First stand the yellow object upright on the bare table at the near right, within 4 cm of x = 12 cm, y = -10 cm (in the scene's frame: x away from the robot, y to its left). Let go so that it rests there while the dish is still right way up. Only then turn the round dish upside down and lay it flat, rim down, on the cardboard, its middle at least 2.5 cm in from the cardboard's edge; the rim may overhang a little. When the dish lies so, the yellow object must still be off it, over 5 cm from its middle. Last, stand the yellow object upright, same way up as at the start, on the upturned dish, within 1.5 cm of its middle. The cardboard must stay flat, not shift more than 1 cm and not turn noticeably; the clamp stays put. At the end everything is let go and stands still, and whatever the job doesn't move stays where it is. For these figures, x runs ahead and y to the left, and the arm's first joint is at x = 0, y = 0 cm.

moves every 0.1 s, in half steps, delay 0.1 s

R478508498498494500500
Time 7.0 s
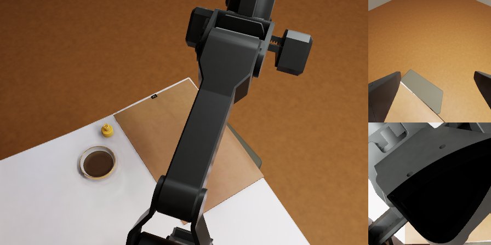C558 R528644381524563574595502467086

R453516497496486500500
R422532506490474501500
R403546516486468501500
R387562515482464502500
R384570510480462502500
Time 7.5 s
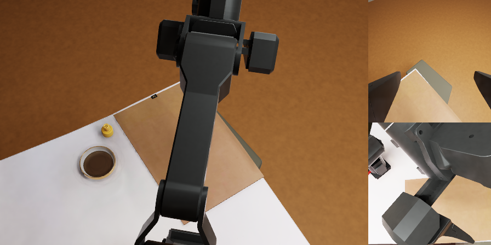C558 R511652382509569572599501486086

R386576501480462500495
R387580493480462498495
R390584485478464496489
R394586481477464494494
R399592476479466492484
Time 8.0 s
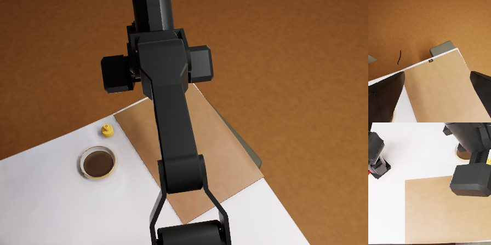C558 R483672380489582557598501518072

R404596469477468492494
R416592468479472492488
R427588469481474492500
R450568479489482495495
R468550485494488497505
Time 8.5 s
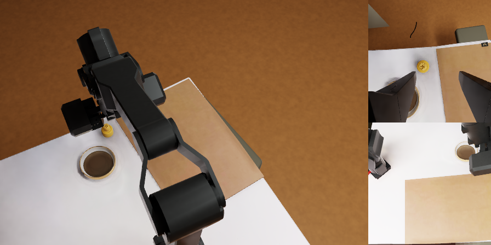C558 R462694372482591537590500543053

R485524491498494498500
R494508497
hold
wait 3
R491506511
R486512520
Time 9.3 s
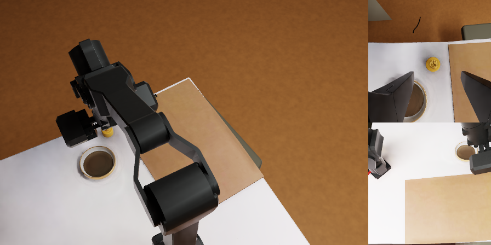C558 R459699371482592535589500546055

R484528520500500500495
R487542515500500500495
R493544509500500500490
R498540504500500500493
R500528502500500500495
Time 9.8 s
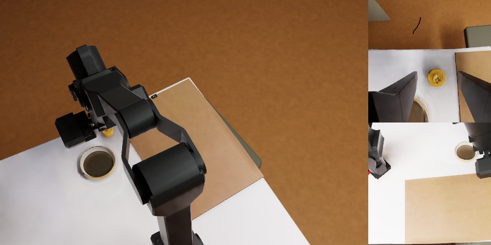C558 R456707374482592535588500547041

R500520500
R500510500500500500490
R500502502500502500495
R500500500500500500490
R500500500500500500490
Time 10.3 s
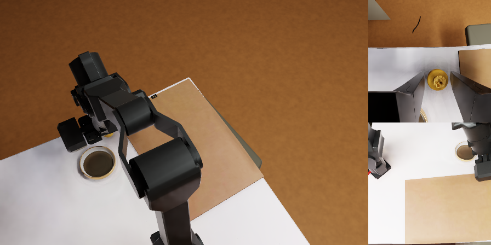C558 R456711374482592535589500546031

R500502500500500500490
R500500500500500500490
R500500500500500500495
R502500500500502500495
R500500500500500500490
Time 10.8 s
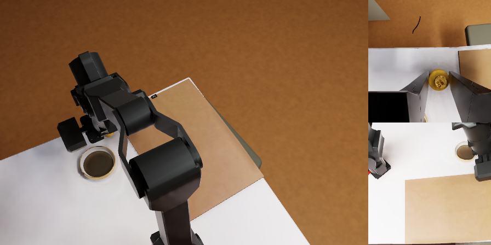C558 R456711374482592535589500546021

R504486498500500500495
R504472496500500500495
R530464479500506500495
R553464463500510500505
R581472444500516500500
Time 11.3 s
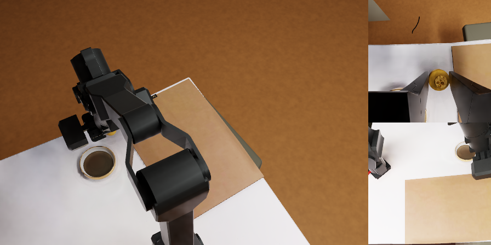C558 R460705372483592536590500544021

R593480430500520500500
R601490424498526500500
R603492423500530500500
R603496425500536500500
R603498425500540500500
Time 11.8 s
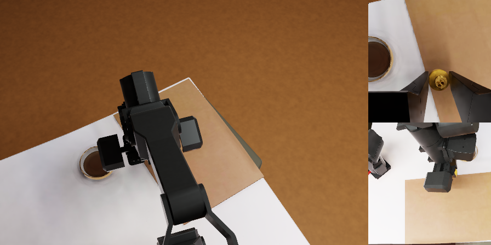C558 R484700354491592539597500524021

R601500426500548500500
R603504423500556500500
R605506429500568500500
R608508433500576500500
R610510435500580500500
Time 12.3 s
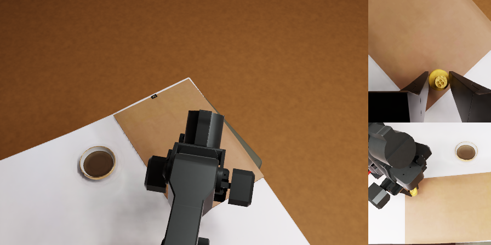C558 R509701336510592538597500475021

R610512433500584500500
R592516432500578500500
R574518432500568500500
R547524447500548500500
R528526463500532500500
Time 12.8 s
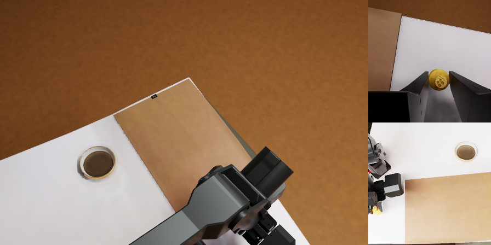C558 R531704320532592524561500421021

R510516483500514500500
R503504494
hold
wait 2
R500508502
R500516504
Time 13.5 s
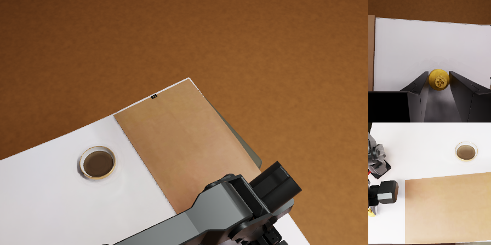C558 R533707317534592521553500415021

R500518504
R500514500
R500508500500500502526
R500502500500498500525
R500500500500500500516
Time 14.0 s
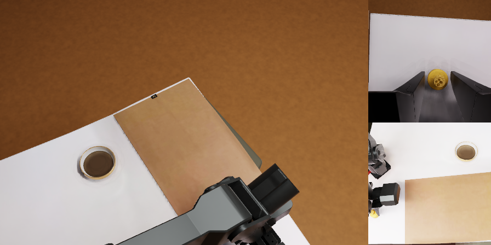C558 R534710317534592521553499415039

hold
hold
hold
R500486500500500500540
R500470502500498500540
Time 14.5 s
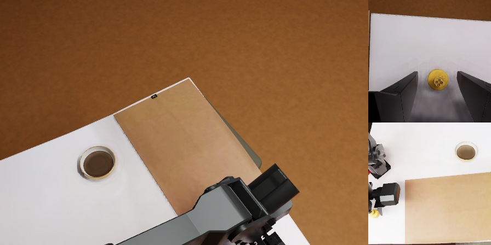C558 R534710317534592521553499415053

R486452522505482493526
R470442541511466487505
R442450562516442482500
R419464572518428482500
R402478566517420488500
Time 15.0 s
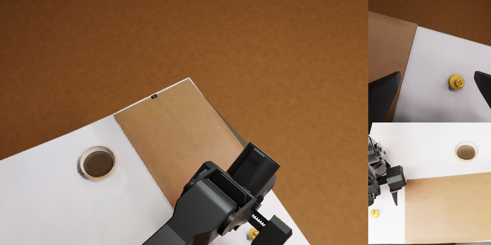C558 R526699327533586538576500435087

R395482555517422492500
R393490535518424494500
R390490523518424496500
R393494517516430498500
R391496513516430500500
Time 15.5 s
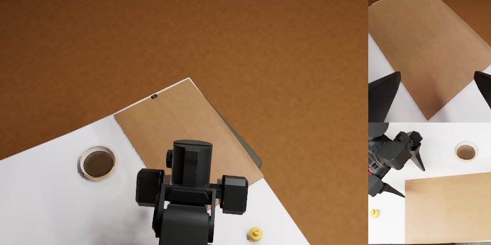C558 R500695337502575566600500497087

R386498530519438504500
R384500546517444506500
R379504552517450506500
R383506552517458506500
R392512545513468507500
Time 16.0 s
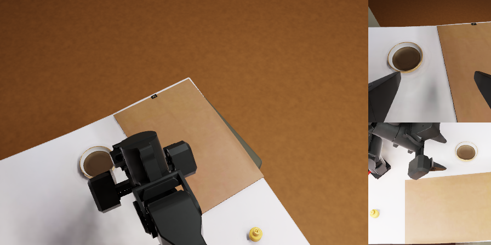C558 R472695347465565568589500546087

R406516544511476507500
R433520531507484505500
R454520521504490504500
R479514508
R492504503
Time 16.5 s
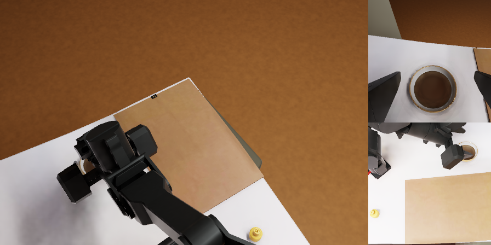C558 R454700354452560564580500560087

hold
hold
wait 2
R498512500
R496520502
R496530502
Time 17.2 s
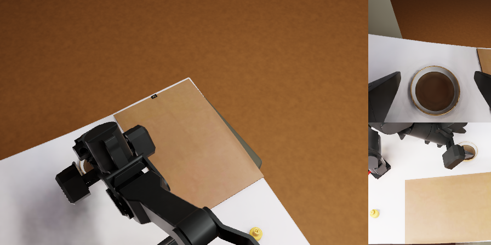C558 R453702355452560564580500560087

R496536500
R498534500
R498528500
R500522500
R502516500
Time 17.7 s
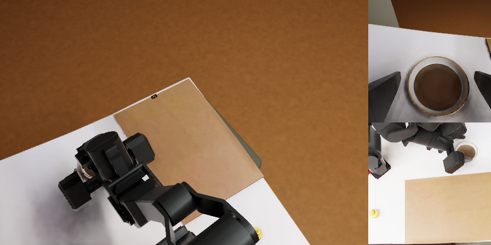C558 R453709355452560564580500560087

R500508500500498500495
R500504500500498500495
R500500498500500500495
R500500498500500500495
R500498500500500500495
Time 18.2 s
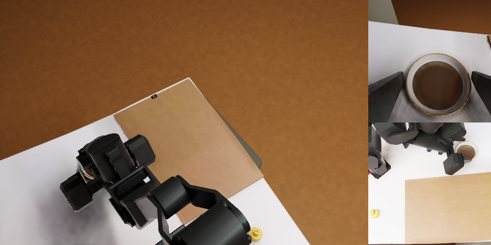C558 R453711355451560564579500561077

R502500500500500500495
R500500500500500500495
R498500498500500500495
R500498500500500500508
hold
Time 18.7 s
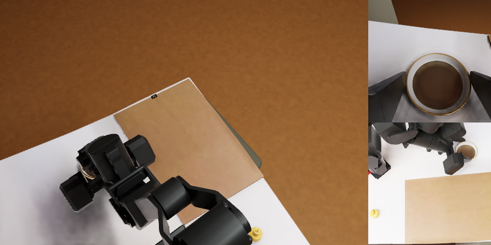C558 R453711355451560564579500561073

hold
R500486502496504504500
R500474502495506507500
R505466506477528530500
R511464507461548550500
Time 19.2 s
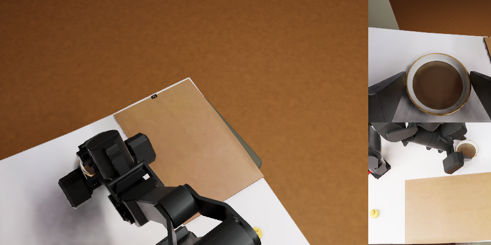C558 R453707355452560564582506556073

R517466512452562565500
R524472516452566567500
R530478521454570567500
R534480523454570567500
R541484524459572568500
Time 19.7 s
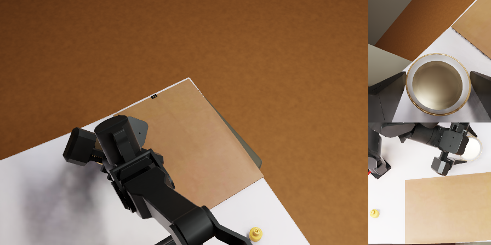C558 R459700359458560568578563493073

R545486526461572568500
R549488525463572568500
R555492525465574568500
R559494524469574569500
R561494524473576571500
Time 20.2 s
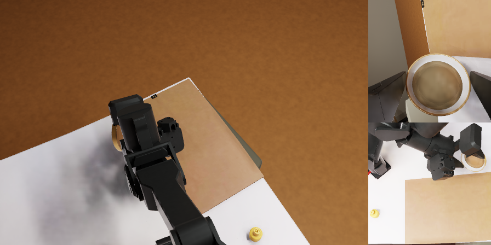C558 R471698366470561573508578438073

R564498520475576571500
R568500519477578571500
R572504517481578572500
R570506513485576574500
R566512515487574572500
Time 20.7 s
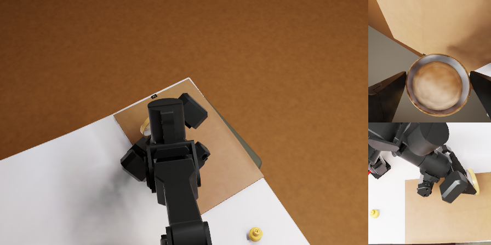C558 R488698370486561578425544451073

R560516520489572571500
R542518518495552553500
R527518511498534536500
R512512503498514516500
R504506500499506506500
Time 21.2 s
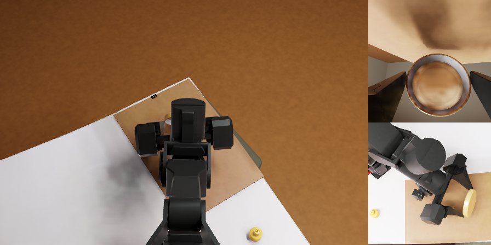C558 R499702373496562579400502493073

hold
hold
hold
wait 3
R500506500
R500512500
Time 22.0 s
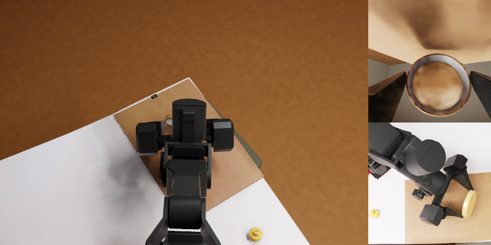C558 R499703373496562578400500495073

R500512500
R500510500
R501510492498500500500
R500508484496500498500
R500512480484500498500
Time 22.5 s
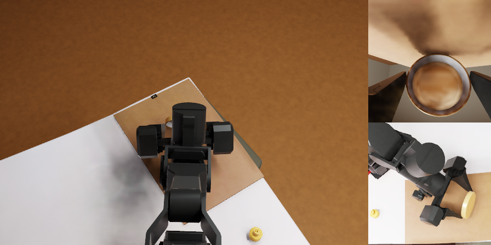C558 R499705373496562578400500495074

R498516478476498498500
R500518480474500499500
R500520480474500499500
R501520486482500500500
R501516490492500499500
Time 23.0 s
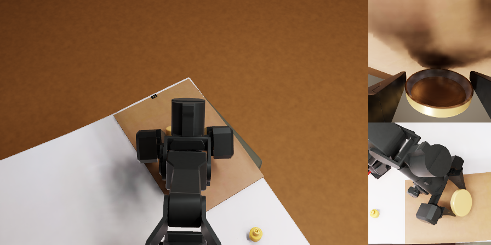C558 R499708368497575566400500495074

R499510494498500500514
R500504498500500500512
R500502498500500500508
hold
hold
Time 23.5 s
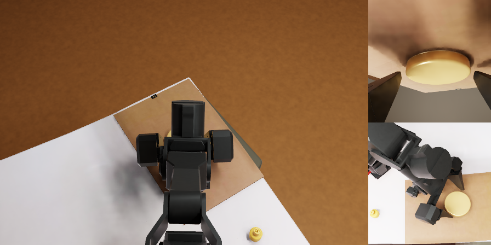C558 R499710367497577564400500495085

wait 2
R500486502498498498500
R502470502498496496500
R510462501495474472500
R516460500491454453500
R532462495487434433500
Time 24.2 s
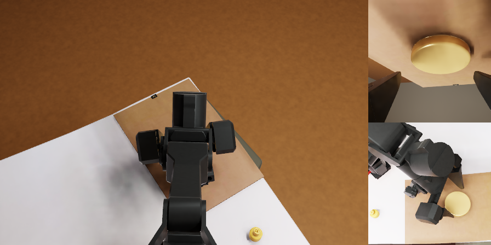C558 R500704367498579561402511483085

R545464489485426427500
R562470476480422424500
R571474467476424424500
R581480446470422427500
R585482429467420429500
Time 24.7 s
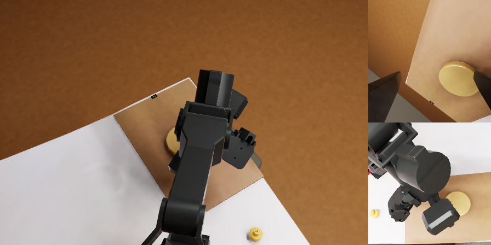C558 R514696362510586549455548425085

R583488407464424437495
R578492392460426444495
R562498379459434452495
R545504373459440456495
R522512379462450464495
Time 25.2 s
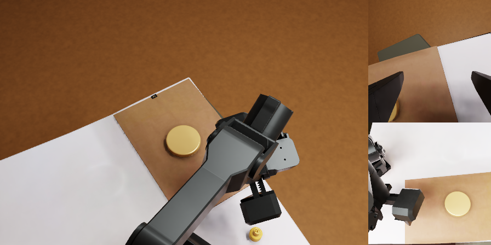C558 R531693337525591532532524408076

R509518389467458469495
R498522420478478482495
R497524446489498493495
R496516476498506498495
R499506492500502500495
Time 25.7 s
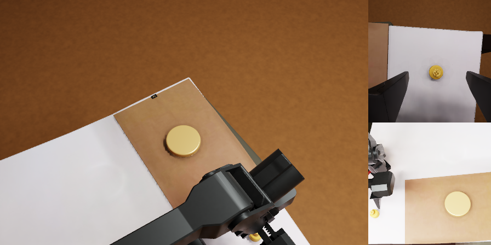C558 R532698316534592521554500416063

R500500500500498500495
R500500500500500500495
R500500502500500500495
R500500500500500500506
hold
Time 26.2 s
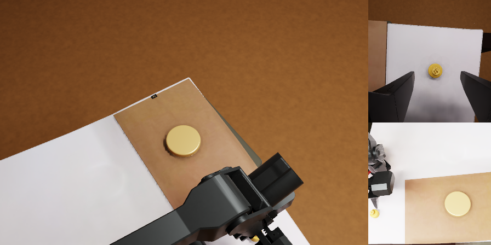C558 R532698316534592522554500416054

hold
hold
hold
R507518505
R511536511
R509550509500502500495
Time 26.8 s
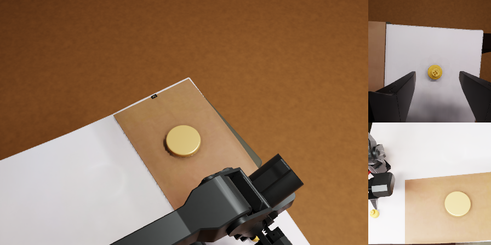C558 R533700317535591522554500416051

R504556504500502500495
R500546500500500500490
R500532500
R500514500500500500490
R500504500500500500490
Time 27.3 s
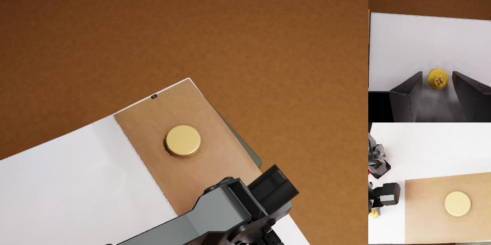C558 R533711317534592521553500415036

R500500500500500500490
R502498500500500500490
R500500500500500500490
R500500500500500500490
R500500500500500500490
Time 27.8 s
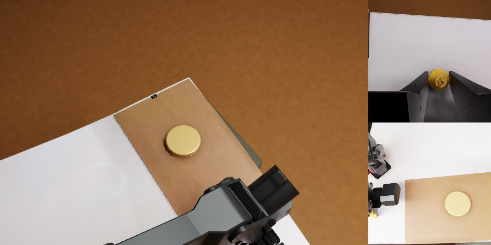C558 R533711317534592521554500416021

R500498500500500500495
R500500500500500500495
R498486502500498500495
R499470506500496500505
R479456530500476500500
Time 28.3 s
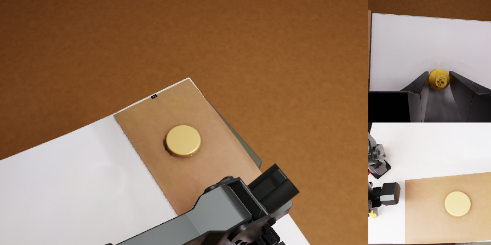C558 R533709318534592521554500416021

R459452554500456500500
R438462583500434500500
R429470598500424500500
R424480606500426500500
R422488608500432500500
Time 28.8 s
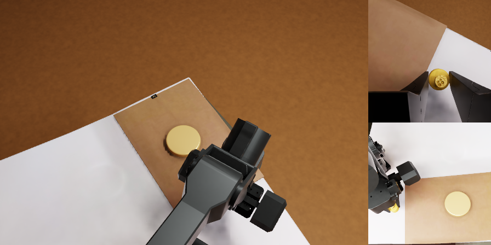C558 R521699335520591535587500451021

R420494609500442498500
R422500606500450498500
R429508598500462500500
R439514589500470500500
R456522563500480500500
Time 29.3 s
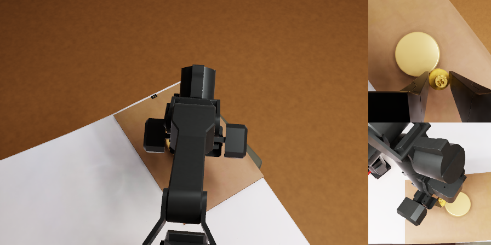C558 R503700361503592540600499493021

R472526541500488500500
R488518517
R496506504
hold
hold
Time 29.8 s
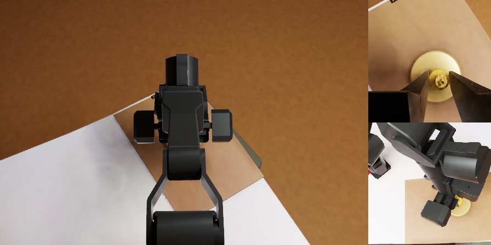C558 R498704368500592540600500501021

R498506500
R496510502
R498514500
R498514500
R500512498
R500510498
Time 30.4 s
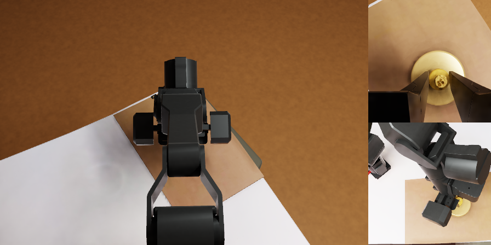C558 R497706368500592540600500501021

R500506498500500500526
R500502500500500500526
R500502500498500500516
hold
hold
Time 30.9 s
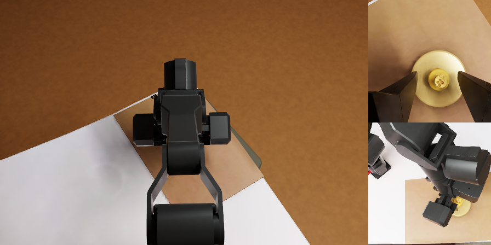C558 R497707368500592539600500501047

hold
hold
R502480496500500500506
R499460492500500500506
R501440490
R501430490
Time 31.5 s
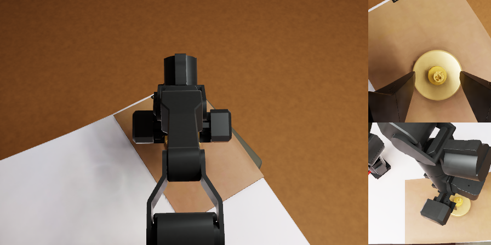C558 R497702367500592539600500501052

R501440490
R501456492
R502478496
R500492500
hold
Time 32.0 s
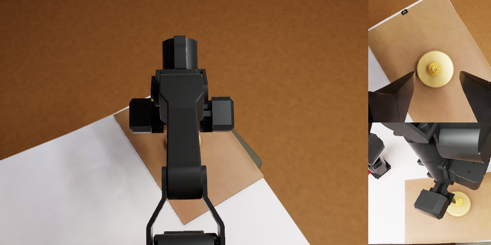C558 R497691366500592539600500501052

hold
hold
hold
hold
hold
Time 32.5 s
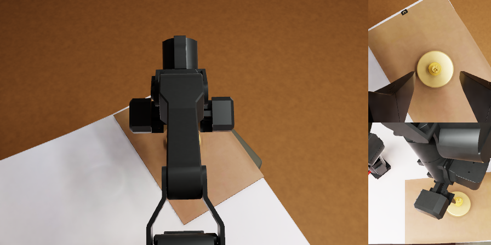C558 R497691366500592539600500501052

hold
hold
hold
hold
hold
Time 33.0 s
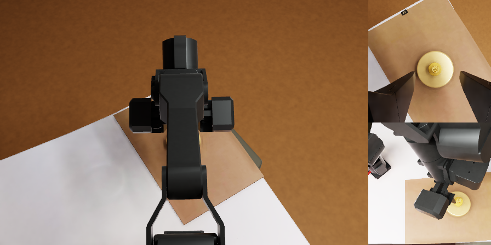C558 R497691366500592539600500501052

hold
hold
hold
